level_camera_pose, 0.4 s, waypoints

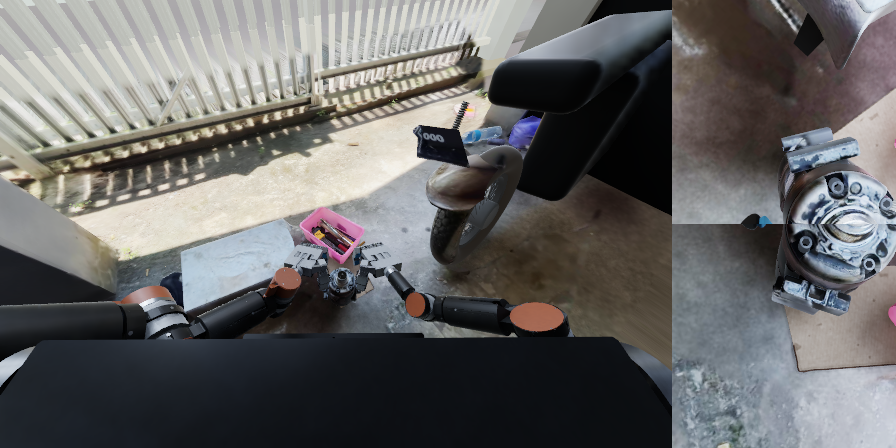R 109 835 376, -5 94 -32, -26 -33 -91, 105, tips -100 -44 147, -139 -168 143, -112 -187 140, -84 -205 137. L -60 834 376, 1 95 -32, -25 31 92, 104, tips -103 47 144, -134 171 142, -106 188 141, -73 197 139. Base. Camera 1079, 0 79 61, 100 0 0
R527709344495594468474467409105t500500500i500500500m500500500r500500500 L485709344501595468475531592104t500500500i500500500m500500500r500500500 B500500500

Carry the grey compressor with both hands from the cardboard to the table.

R528730344495594467474467409107 L486730344501595468475531591106
